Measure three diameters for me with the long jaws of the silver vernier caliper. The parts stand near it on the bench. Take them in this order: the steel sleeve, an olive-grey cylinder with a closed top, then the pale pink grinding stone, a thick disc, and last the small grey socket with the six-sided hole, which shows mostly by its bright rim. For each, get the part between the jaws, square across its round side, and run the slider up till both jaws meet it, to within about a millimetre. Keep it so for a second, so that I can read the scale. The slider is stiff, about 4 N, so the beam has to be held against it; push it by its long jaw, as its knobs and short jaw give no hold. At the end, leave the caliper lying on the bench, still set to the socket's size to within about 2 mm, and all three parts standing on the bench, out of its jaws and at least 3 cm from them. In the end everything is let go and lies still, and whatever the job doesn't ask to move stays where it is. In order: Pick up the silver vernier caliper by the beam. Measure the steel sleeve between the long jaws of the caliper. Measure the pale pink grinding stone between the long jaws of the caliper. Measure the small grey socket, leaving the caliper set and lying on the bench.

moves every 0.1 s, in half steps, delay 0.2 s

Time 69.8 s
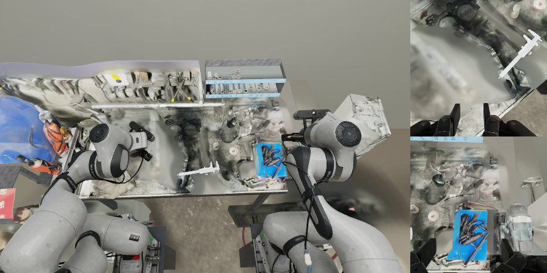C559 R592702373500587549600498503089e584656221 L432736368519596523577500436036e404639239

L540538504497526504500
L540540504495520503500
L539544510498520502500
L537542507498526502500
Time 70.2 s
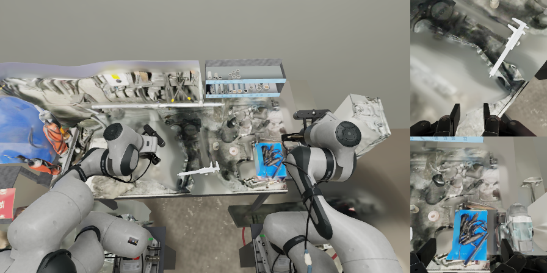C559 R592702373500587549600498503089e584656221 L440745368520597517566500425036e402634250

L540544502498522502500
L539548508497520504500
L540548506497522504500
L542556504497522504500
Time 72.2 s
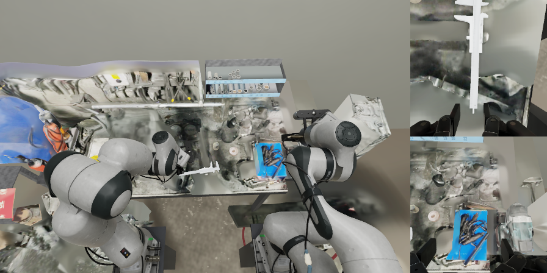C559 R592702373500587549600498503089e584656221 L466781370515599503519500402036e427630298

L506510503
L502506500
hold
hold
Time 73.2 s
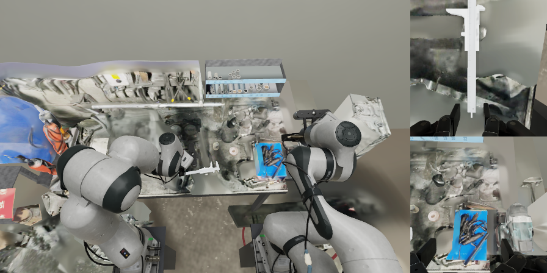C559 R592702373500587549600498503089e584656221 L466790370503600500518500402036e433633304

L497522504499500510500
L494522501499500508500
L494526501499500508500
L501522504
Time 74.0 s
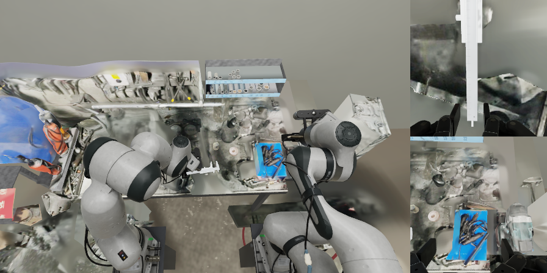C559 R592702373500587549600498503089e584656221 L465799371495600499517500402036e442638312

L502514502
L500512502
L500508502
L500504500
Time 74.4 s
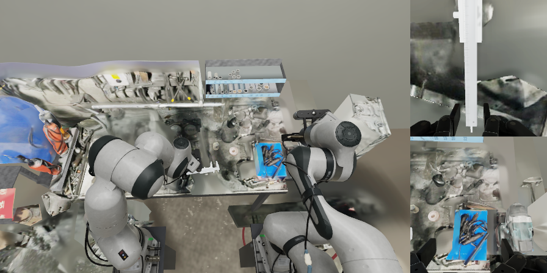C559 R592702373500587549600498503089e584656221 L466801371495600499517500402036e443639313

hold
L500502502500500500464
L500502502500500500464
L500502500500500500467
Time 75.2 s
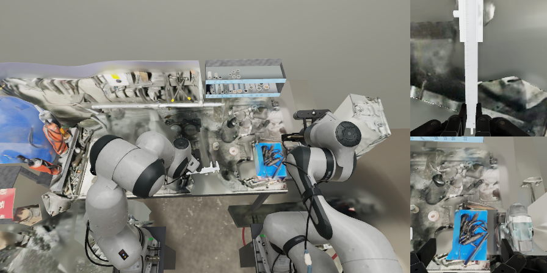C559 R592702373500587549600498503089e584656221 L466802371495600499517500402016e444640314

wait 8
R479522505498498500460 L500498500
R460544510494496499460 L500494500
R445558518494496501460 L500492500
R449552519496498501460 L500488500
R451548515496498501460 L500484500
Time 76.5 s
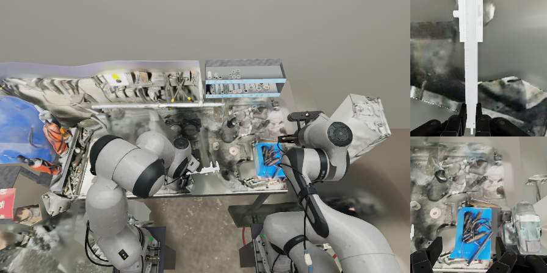C559 R585710374500589546600498505066e585653223 L466801371495600499517500402016e443640314

R450552513494496499467 L500484500
R468532512496498499478 L498490498
R470532514496498499487 L498490498
R464538511496498501500 L498486500
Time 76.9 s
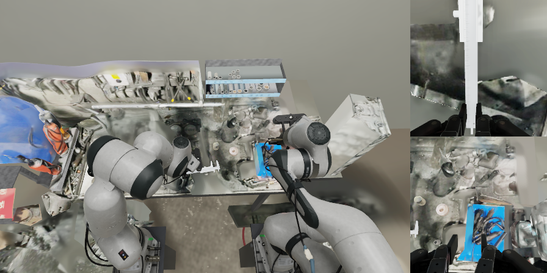C559 R576719377499590543600498507027e586647230 L466799371495600499517500402016e442639312

R447556515494496501500 L500480502
R466534513 L498486500
R470528512 L498488498
R462536511496498499500 L498486498
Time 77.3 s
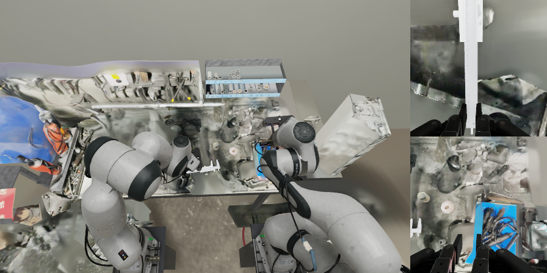C559 R569728379497592540600499509024e587641238 L466797371495600499517500402016e441638311

R445558514494496499500 L500478500
R465536515 L498484500
R470526514498498502500 L498484500
R462534509496498501500 L498484498
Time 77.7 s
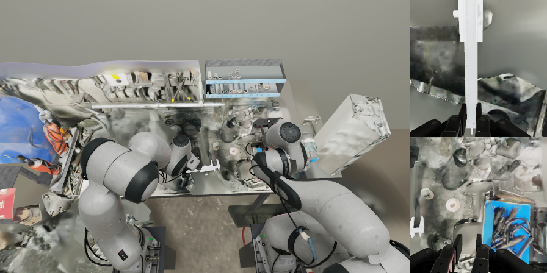C559 R561736382497593537599499511024e585635248 L466795371495600499517500402016e440636309

R446556512494498501500 L498476500
R467536516 L498482500
R470530512498498500500 L500480502
R462534511496496499500 L501474504
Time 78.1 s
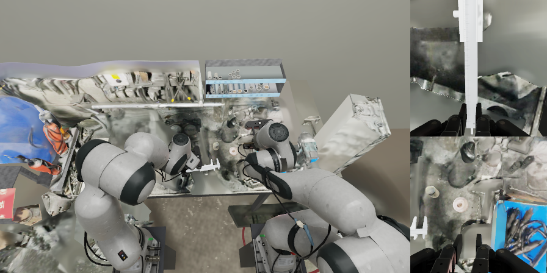C559 R553744384496594534599500512024e583630261 L466792371495600499517500402016e437635307

R445556514494496499500 L503462507
R465536515 L499474506
R472530512 L503484510
R464534509498498500500 L507488519
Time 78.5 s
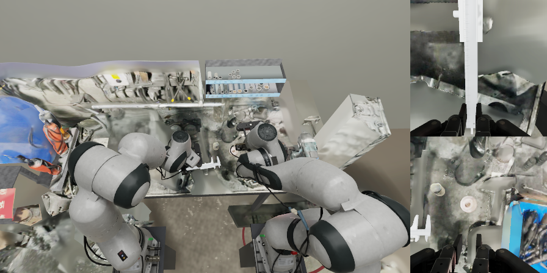C559 R546752386496595531599500514024e579628273 L466787372495600499517500402016e435633305

R448556513 L512478528
R467536516 L507484519
R472530514498500498500 L507498521
R464536511496498497500 L508508527
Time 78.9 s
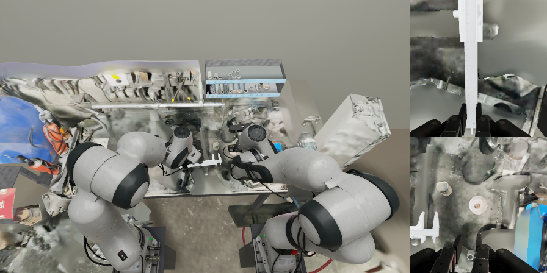C559 R538761388495595530599500516024e575627284 L468784376495600499518500402016e435634306

R445556514 L517508539
R469538516 L511504522
R474528512500500500500 L508502515
R469526508498498500500 L506502515
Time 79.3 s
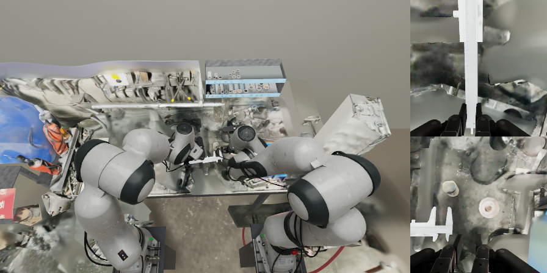C559 R531769390495596528599500517024e572628296 L470786382495600499517500402016e438636309

R460538510 L507502521
R472536514 L508504515
R482520512 L507500509
R481516503498500500500 L505500509
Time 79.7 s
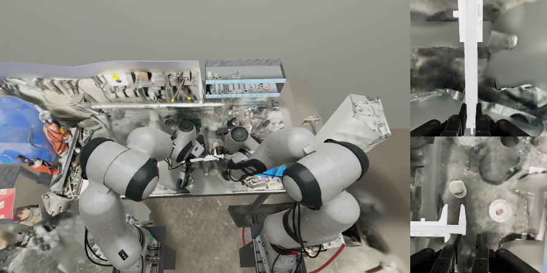C559 R525775391495596526598500517024e572630306 L472787384495600499517500402016e440637311

R483514506 L503498508
R487514506 L501500506
R489512505 L501498504
R492510503 L503500505
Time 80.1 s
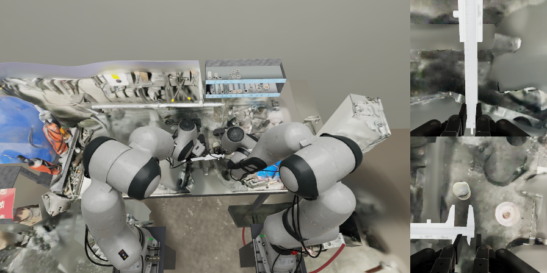C559 R522778392495597525598501518024e571632311 L472788386495600499517500402016e441638312

R487512504 L503498507
R487512504 L503500507
R492508503 L501498504
R498502502
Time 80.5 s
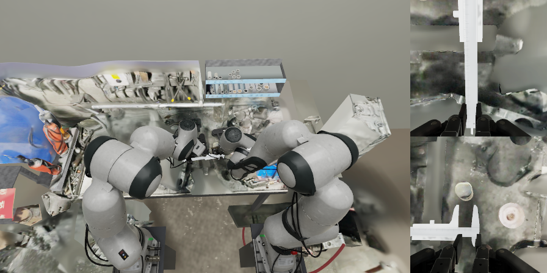C559 R520780393495597525598500517024e571633314 L473788387495600499517500402016e441638313

hold
L500496502
hold
hold
hold
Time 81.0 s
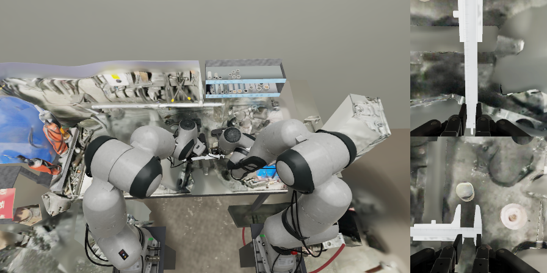C559 R520780393495597525598500517024e570634315 L473788387495600499517500402016e442638313

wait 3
R488514514 L500512500
R478526529 L500524500
R465544544 L500540502
R467548548 L501544504
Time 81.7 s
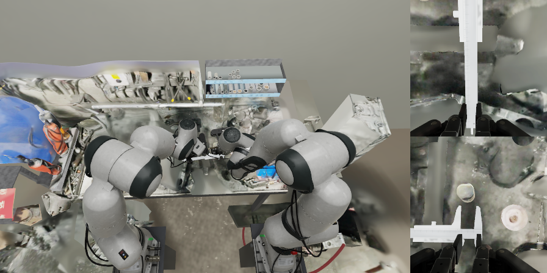C559 R518782395495596526598500518024e569636319 L472790387495600499517500402016e442639314

R473542536 L503534505
R480538527 L503524505
R492532513 L504512503
R497528506 L501506504
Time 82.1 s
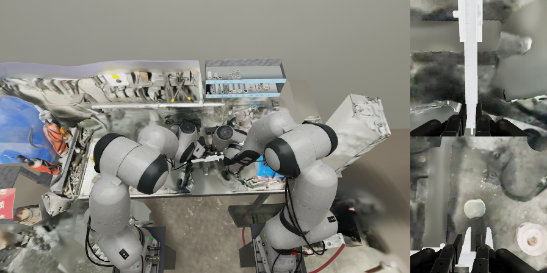C559 R513791402495597525598500517024e565642329 L473796387495600499517500402016e445642317

R500524502 L502502502
R498520502 L502500502
R495514503
R496510501
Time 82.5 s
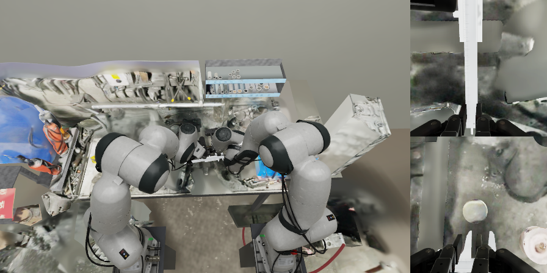C559 R512796403495597525598500517024e563645332 L473797387495600499517500402016e446643318

R490504499499498508500
R482502497496496516500
R479500495495494523500
R475500494494492527500
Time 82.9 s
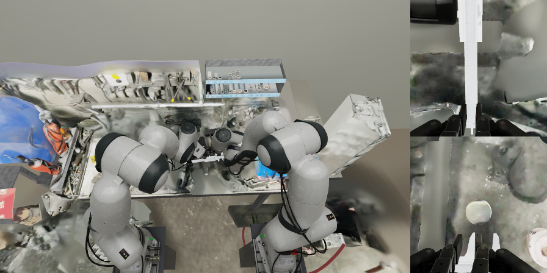C559 R510796402490596525598505519024e564647335 L473797387495600499517500402016e445643318

R471498494495494523500
R473498494495496518500 L504500501
R480498495499496510500 L506500501
R484498496 L504500501
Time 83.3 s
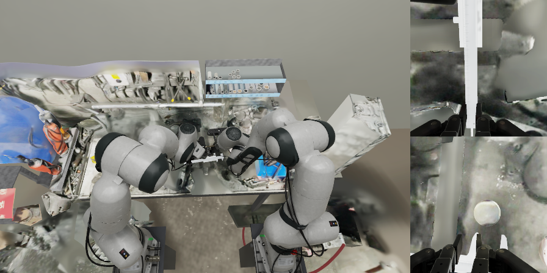C559 R508796402476595521596520522024e571649339 L472797387495600499517500402016e445643318

R496494497500500500500
R504488501
R506486501
R508490499500500498500 L496502497
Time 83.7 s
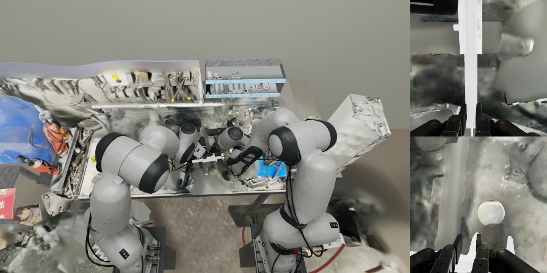C559 R507795402474594521595521522024e573649339 L473797387495600500517500401016e446643318

R512494502 L496502497
R510490501498502498500
R512490502
R510492499500500498500
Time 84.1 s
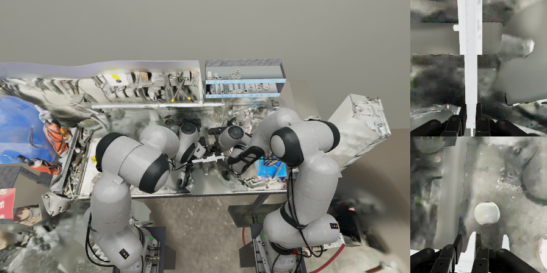C559 R509793402476595522596520522024e574647337 L473797387495600499517500402016e446643318

R504498499
hold
hold
hold
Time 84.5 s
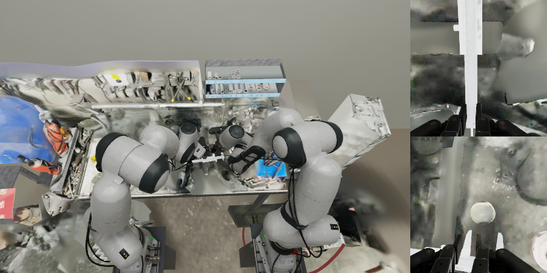C559 R510793402477595522596519522024e575646336 L473797387495600499517500402016e446643318

hold
hold
R501502518501502492540 L496502512
R505504537502504486540 L495506523500500498490
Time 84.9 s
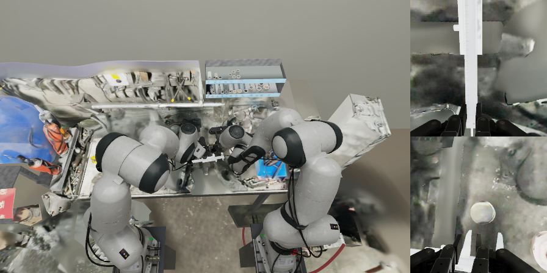C559 R510793402477595522596519522024e574647336 L473797387495600499517500402016e446643319

R506508553503506478540 L493510535
R506512553503506478540 L497512536
R508518546503506482532 L501510533
R503516537502504486523 L502506531
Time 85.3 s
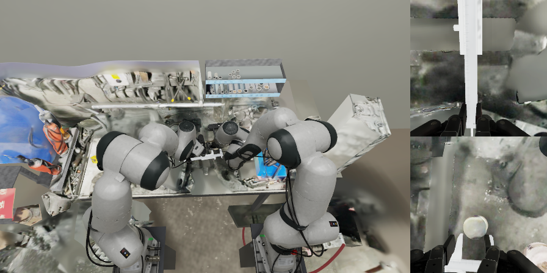C559 R512794411490597524598506519054e570648337 L471798393495600500517501402017e446645321

R503520521501502492514 L499506522
R500522512 L500504514
R499528504 L503502505
R497530506 L504502503
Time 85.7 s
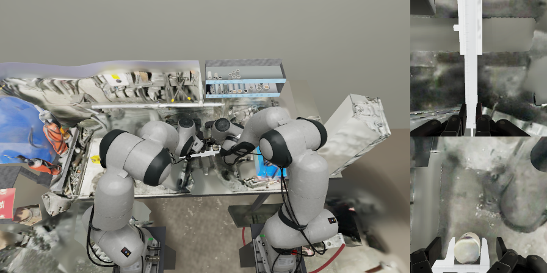C559 R513797416496597525599500517078e565651340 L470799397495600500517500402017e446647324

R497522506 L504502501
R497516504 L504502501
R502504502500500500489 L504502501
R504498503500500500489
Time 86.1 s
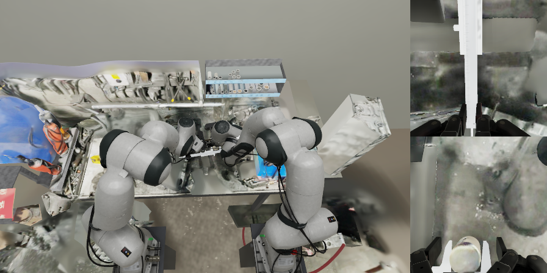C559 R513802416496597525599500517076e564654342 L471799397495600500517500402017e446647324

R502494500500500500471
R502494498500500500480
R503496496500500500481
R500498498500500500490
